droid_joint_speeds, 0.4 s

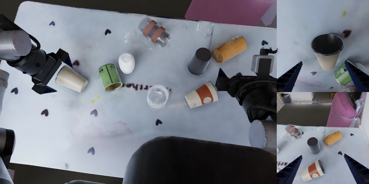R joints -10 -6 -7 -139 -13 86 -92, 439 -220 249, 82 11 -57, 13 -99 -1, 103. L joints -32 47 -4 -68 61 89 29, 404 359 79, 9 -22 -97, 88 -43 18, 103. Camera 118 38 911, 31 4 -95, 13 -99 0

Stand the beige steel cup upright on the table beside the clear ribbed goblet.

[0.00, 0.00, 0.00, 0.00, 0.00, 0.00, 0.00, 0.00, -0.09, -0.11, -0.06, 0.23, -0.07, -0.13, 0.02, 0.00]
